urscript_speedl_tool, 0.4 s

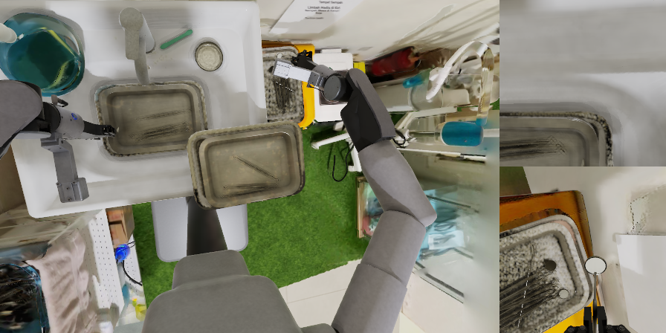R 339 835 205, -14 88 46, 18 -44 88, 5. L -218 729 -29, 14 98 -17, -99 12 -10, 29. Camera 738, 22 96 -16, 98 -22 0

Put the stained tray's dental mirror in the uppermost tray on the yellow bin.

speedl(in_tool([-0.058, -0.223, 0.178, -0.05, 0.04, 0.29]), a=5) # right
rq_move(255) # right
speedl(in_tool([0.000, 0.000, 0.000, 0.00, 0.00, 0.00]), a=5) # left
rq_move(147) # left
